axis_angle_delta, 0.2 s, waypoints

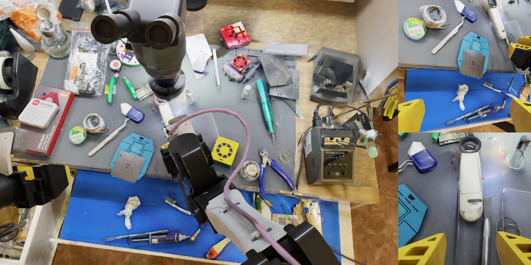R 380 48 49, 67 39 -63, 50 -86 0, 42. L 247 269 176, 56 -35 -75, 1 -90 44, 75. Camera 128 -30 761, 37 5 -93, 12 -99 0

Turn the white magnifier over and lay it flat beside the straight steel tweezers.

right position: 0.8 -0.1 -0.4; rotation: 0.30 -0.52 -0.80 2.6; gripper: 4.2
left position: 0.0 0.0 0.0; gripper: 7.4
